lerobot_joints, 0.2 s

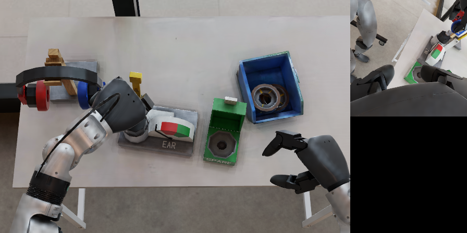R joints 6 -47 -7 -3 -1 -21 18, 260 -178 151, 0 81 -58, 86 30 42, 37, tips -26 63 129, -27 109 126, -56 47 56. L joints -43 30 -23 18 72 -30 -12, 371 94 125, 27 14 -95, 44 -90 -1, 53, tips 14 46 127, 13 108 132, 44 34 51. Camera 39 1 1029, 34 -1 -94, -3 -100 0
{"right_j1.pos": 6.1, "right_j2.pos": -47.1, "right_j3.pos": -7.4, "right_j4.pos": -3.2, "right_j5.pos": -1.1, "right_j6.pos": -21.3, "right_j7.pos": 17.8, "right_grip.pos": 38, "right_thumb_x.pos": -25.9, "right_thumb_y.pos": 62.8, "right_thumb_z.pos": 129.3, "right_index_x.pos": -26.8, "right_index_y.pos": 108.6, "right_index_z.pos": 126.1, "right_middle_x.pos": -56.3, "right_middle_y.pos": 47.2, "right_middle_z.pos": 56.0, "left_j1.pos": -43.0, "left_j2.pos": 30.0, "left_j3.pos": -23.0, "left_j4.pos": 18.0, "left_j5.pos": 72.4, "left_j6.pos": -30.1, "left_j7.pos": -12.1, "left_grip.pos": 55, "left_thumb_x.pos": 13.5, "left_thumb_y.pos": 46.3, "left_thumb_z.pos": 126.6, "left_index_x.pos": 12.8, "left_index_y.pos": 108.0, "left_index_z.pos": 132.2, "left_middle_x.pos": 43.9, "left_middle_y.pos": 34.2, "left_middle_z.pos": 51.5}

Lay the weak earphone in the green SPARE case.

{"right_j1.pos": 6.1, "right_j2.pos": -47.1, "right_j3.pos": -7.4, "right_j4.pos": -3.2, "right_j5.pos": -1.1, "right_j6.pos": -21.3, "right_j7.pos": 17.8, "right_grip.pos": 44, "right_thumb_x.pos": -25.9, "right_thumb_y.pos": 62.9, "right_thumb_z.pos": 129.3, "right_index_x.pos": -26.6, "right_index_y.pos": 107.9, "right_index_z.pos": 126.0, "right_middle_x.pos": -56.3, "right_middle_y.pos": 47.2, "right_middle_z.pos": 56.0, "left_j1.pos": -43.1, "left_j2.pos": 29.1, "left_j3.pos": -23.4, "left_j4.pos": 18.0, "left_j5.pos": 73.0, "left_j6.pos": -29.4, "left_j7.pos": -12.3, "left_grip.pos": 61, "left_thumb_x.pos": 13.5, "left_thumb_y.pos": 46.5, "left_thumb_z.pos": 126.6, "left_index_x.pos": 12.7, "left_index_y.pos": 107.5, "left_index_z.pos": 132.2, "left_middle_x.pos": 43.9, "left_middle_y.pos": 34.2, "left_middle_z.pos": 51.5}
